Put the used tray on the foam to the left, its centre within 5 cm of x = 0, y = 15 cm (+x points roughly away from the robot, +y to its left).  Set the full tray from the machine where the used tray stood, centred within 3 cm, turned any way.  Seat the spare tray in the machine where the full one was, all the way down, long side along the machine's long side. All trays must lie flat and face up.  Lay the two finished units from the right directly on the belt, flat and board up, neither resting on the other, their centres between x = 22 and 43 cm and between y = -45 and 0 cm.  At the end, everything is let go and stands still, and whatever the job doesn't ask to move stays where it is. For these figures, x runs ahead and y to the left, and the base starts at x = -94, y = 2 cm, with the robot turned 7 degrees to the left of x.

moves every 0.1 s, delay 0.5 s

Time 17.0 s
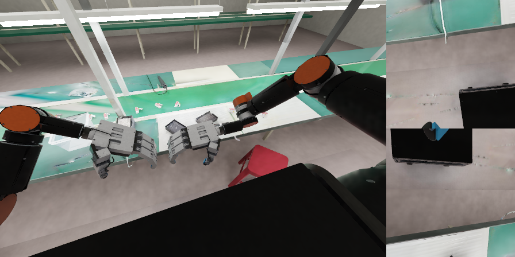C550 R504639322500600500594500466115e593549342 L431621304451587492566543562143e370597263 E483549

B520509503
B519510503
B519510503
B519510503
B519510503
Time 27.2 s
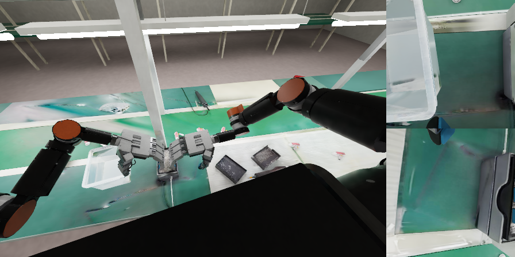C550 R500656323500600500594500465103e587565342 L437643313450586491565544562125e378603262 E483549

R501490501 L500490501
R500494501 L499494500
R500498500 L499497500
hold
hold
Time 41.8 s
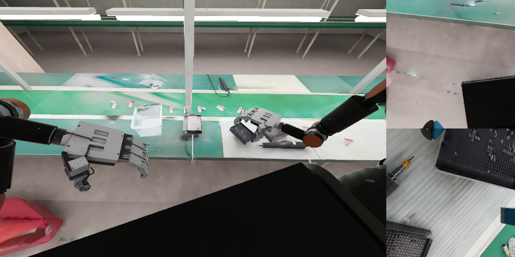C550 R586656373510599501511500401112e648558333 L430607290450586491565544562134e366594263 E483549

R444505513500516502500
R450507512500515501500
R463512508499511501500
R475514504499506502500
R490514502500503500500
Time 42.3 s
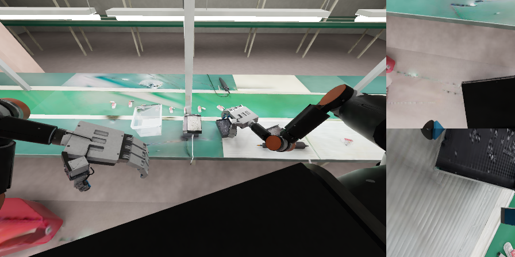C550 R559658383510599497477499403113e627573341 L430607289450586491565544562134e366594263 E483549

R497513499
R500508499
R500504500
R500502500500500500535
R500501500500500500535
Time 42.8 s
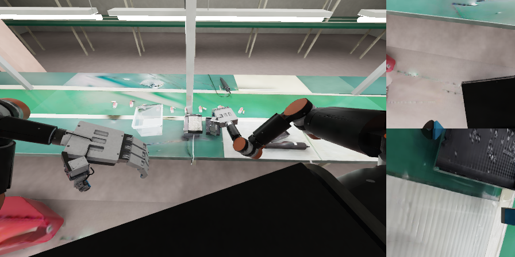C550 R540664388508600495457499410113e604586341 L430607289450586491565544562134e366594263 E483549

R499500500500500500514
hold
hold
hold
hold
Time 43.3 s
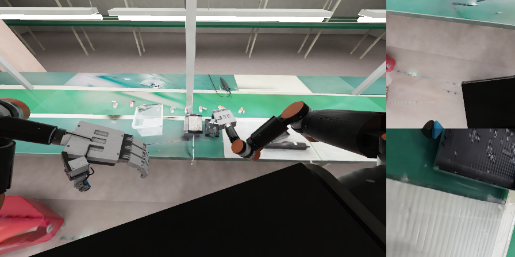C550 R539667388508600495457499410131e602588340 L430607289450586491565544562134e366594263 E483549

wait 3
R501496499
R501491498
R507485496500503499500
R514481495499505498500
R529483496498510496500
R545486497498516493500
R555492498497520491500
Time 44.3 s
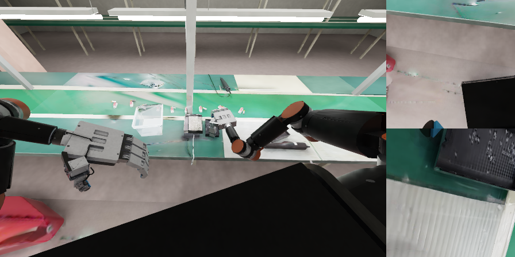C550 R539666388508600495457499410138e603588341 L430607289450586491565544562134e366594263 E483549

R561496499495523490500
R563496499494523491500
R562495499494522492500
R563496499493523492500
R563496499493523493500
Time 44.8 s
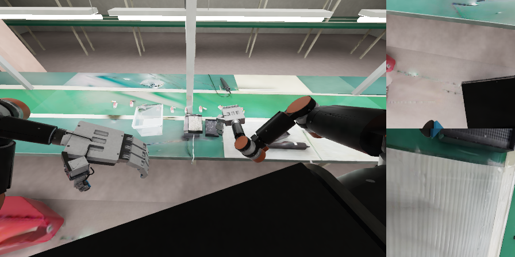C550 R556658386516598490439501421138e607583342 L430607289450586491565544562134e366594263 E483549

R563496500492523494500e512481503
R563496500491523494500e509477504
R557494501492521495500
R553495501492520496500
R537497501495514497500
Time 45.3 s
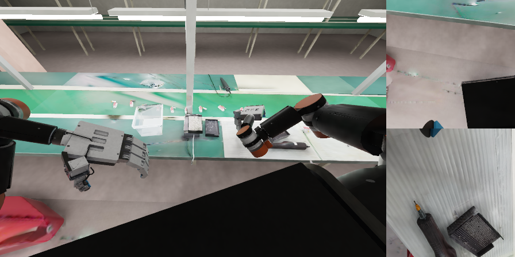C550 R591656385523592468411507454139e614581343 L430607289450586491565544562134e366594263 E483549

R521498501498508499500e496486502
R511499500498504499500e494487502
R503497502
hold
hold
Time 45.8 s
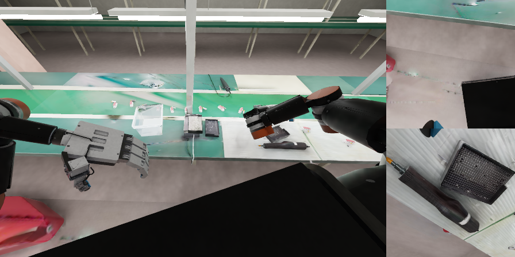C550 R622654384515583446401512491139e620573344 L430607289450586491565544562134e366594263 E483549

hold
R502502497
R504503494501501501500
R507506489501503501500
R510509484500504500500e500497500
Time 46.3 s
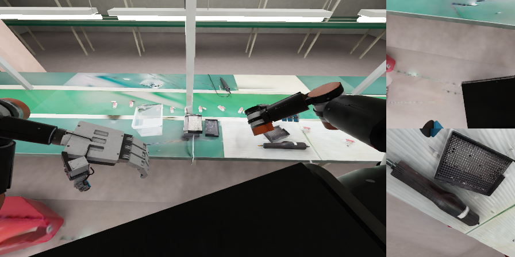C550 R626654385513581443401513496139e619570344 L430607289450586491565544562134e366594263 E483549

R509512485500504500500e498499500
R507512488
R505515491
R503515495499501500500
R501510497
R500506499
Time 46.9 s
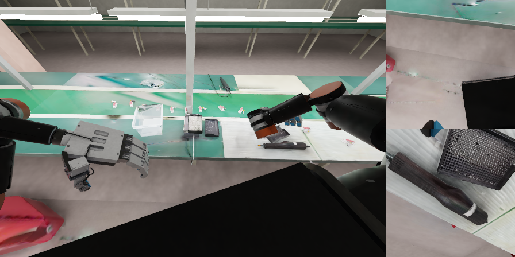C550 R630657379509582444401512501139e621570344 L430607289450586491565544562134e366594263 E483549

R500503500500500500467
R500501500500500500467
hold
hold
hold
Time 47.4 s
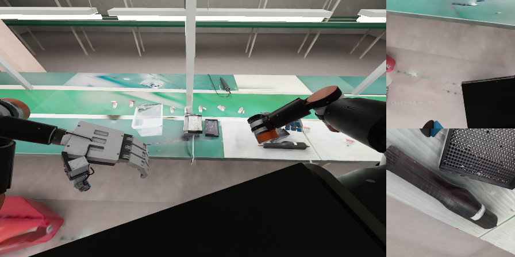C550 R631663376508582443401512503139e621574343 L430607289450586491565544562134e366594263 E483549

hold
hold
R500495500
R500490500
R500483500
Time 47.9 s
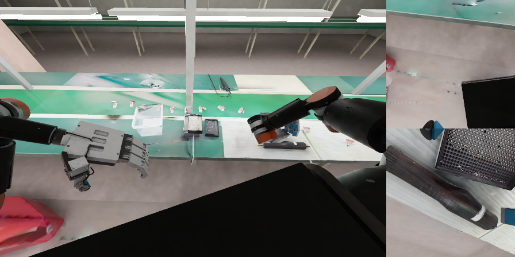C550 R631664376508582443401512503112e621574343 L430607289450586491565544562134e366594263 E483549

R500479500
R500482501e501484501
R500487501e499487501
R500493501
R500498500
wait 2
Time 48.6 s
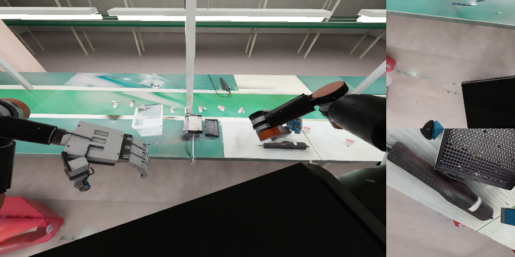C550 R631657376508582443401512503111e622569344 L430607289450586491565544562134e366594263 E483549

hold
R492500502500497499500
R483500504500494499500
R465502507500489500500
R450502510500485500500
R441502512500482500500
R434503514500480500500
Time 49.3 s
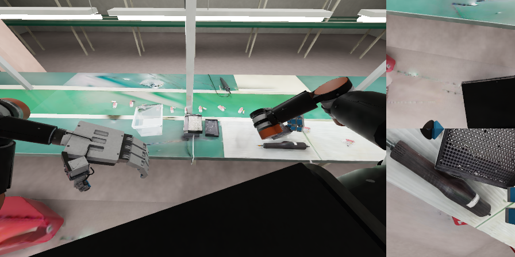C550 R631654376509582443401512502111e621566344 L430607289450586491565544562134e366594263 E483549

R435505513500480500500
R439505513501481500500
R453509510500486500500
R465514506500490500500
R482515503500495500500
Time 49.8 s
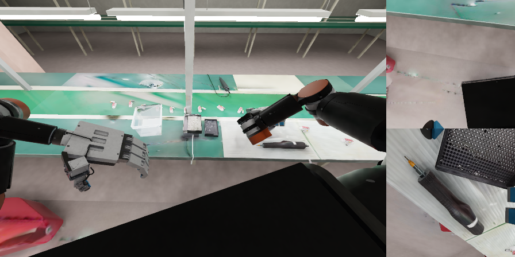C550 R607655381524582448404513476111e608569345 L430607289450586491565544562134e366594263 E483549

R495515501
R499510500
R499505499
R499502500500499500535
R500501500500499500535
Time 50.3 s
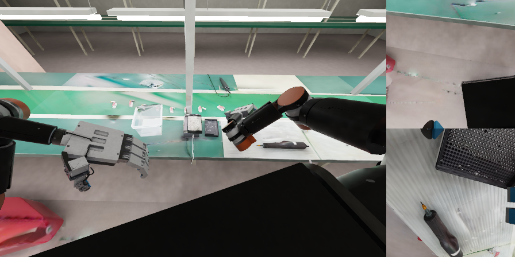C550 R581660387537582456414513451111e592574342 L430607289450586491565544562135e366594263 E483549

R500500500500500500514
hold
hold
hold
hold
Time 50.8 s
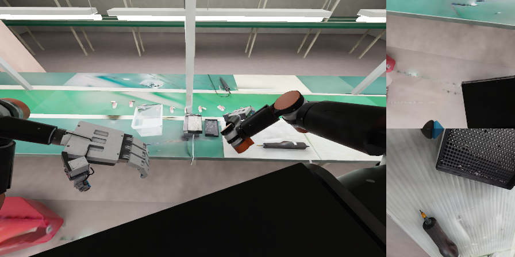C550 R580664387538582456414513450131e590577341 L430607289450586491565544562135e366594263 E483549

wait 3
R500496499
R499491498
R491481497501498501500
R484474496502497502500
R470471495504493505500
R457470495506489507500
R447471495507487508500
R440475494508486510500
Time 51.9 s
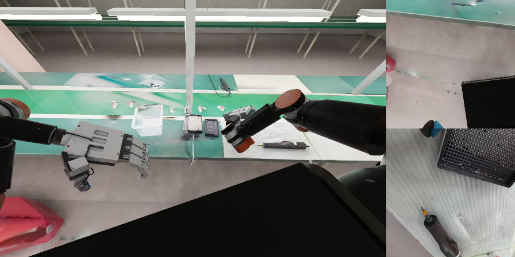C550 R579661386538582457415513450138e590575342 L430607289450586491565544562135e366594263 E483549

R437480494507485511500
R437484494506484511500
R435490493506484512500
R435495493505484512500
R442500494504485511500
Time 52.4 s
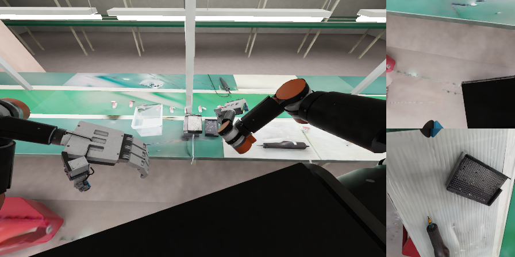C550 R558645383534590472423509436138e586566342 L430607289450586491565544562135e366594263 E483549

R447503495503487511500
R463503496502491507500
R479502497501494504500
R489501499500497502500e501507500
Re502506500
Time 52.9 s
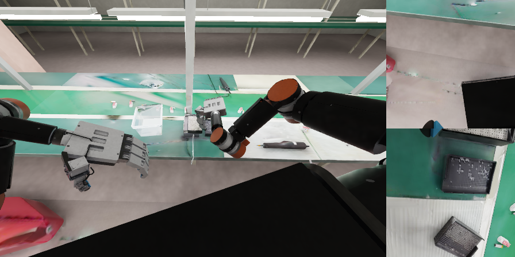C550 R522639380517598491445502417138e577565338 L430607289450586491565544562135e365594263 E483549

hold
hold
hold
hold
hold
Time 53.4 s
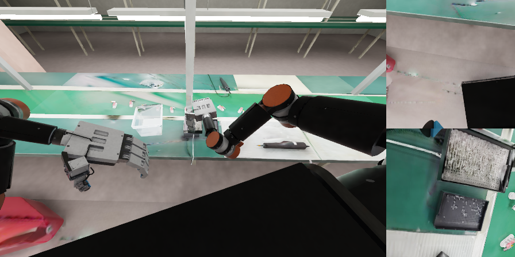C550 R508640379508600495456499410139e573569337 L430607289450586491565544562135e365594263 E483549

R502503501
R504506503
R505512504
R506517504
R506518503
R504517502
R502512500
R501508499
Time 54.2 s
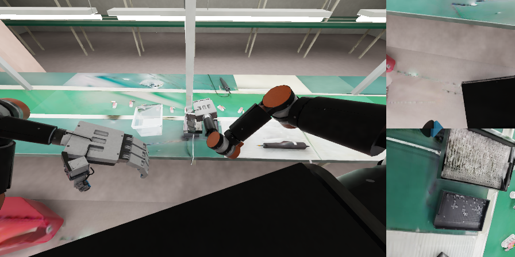C550 R509642380508600495456499410139e574570337 L430607289450586491565544562135e365594263 E483549

R501504500500499500466
R500501500500499500466
R500499500e502504500
hold
hold
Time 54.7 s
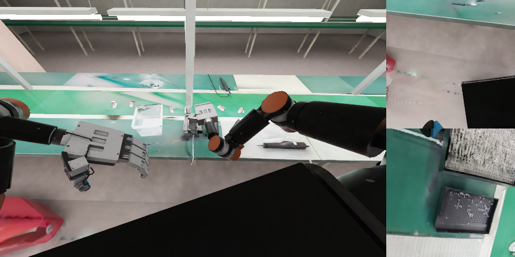C550 R511650381508600495456499410139e575575336 L430607289450586491565544562135e366594263 E483549

hold
hold
R501498500
R501496500
R506495499
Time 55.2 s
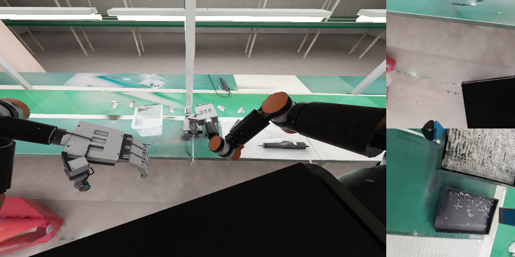C550 R511650381508600495457499410112e576576337 L430607289450586491565544562135e365594263 E483549

R512494499
R518494499
R521496498
R517498499
R512498500
R505499500
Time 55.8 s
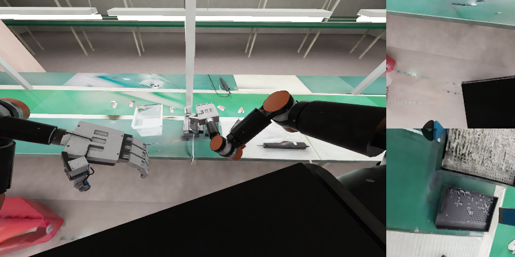C550 R513648380508600495457499410111e578575338 L430607289450586491565544562135e366594263 E483549

hold
hold
hold
R508499500500502500500
R517499499500504500500
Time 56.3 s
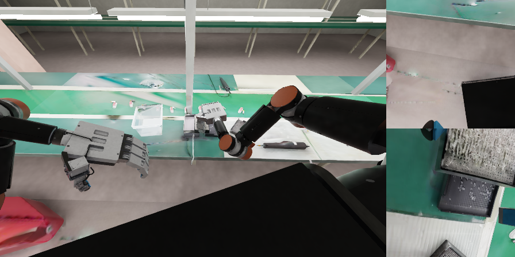C550 R521647380508600495457499410111e584572340 L430607289450586491565544562135e365594263 E483549

R533498499500508500500
R547496499500512500500
R555497498500514500500
R560498498500515500500
R563500498499515500500
R565501498499516500500
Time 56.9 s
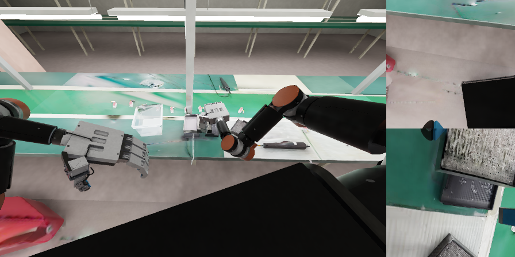C550 R527646379508600495452499412111e587572341 L430607289450586491565544562135e366594263 E483549

R563503498500516500500
R563505497500515500500
R562508497499515499500
R563509498499516499500
R563511498500516500500
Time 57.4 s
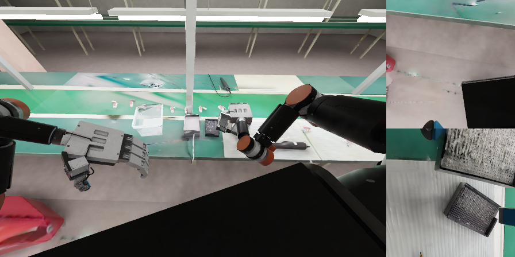C550 R558645379505600493430499429111e602573344 L430607289450586491565544562135e366594263 E483549

R563513498500515500500e527495496
R562515498500515499500e524493496
R562514499500515499500
R558518498499514500500
R555519498500514500500
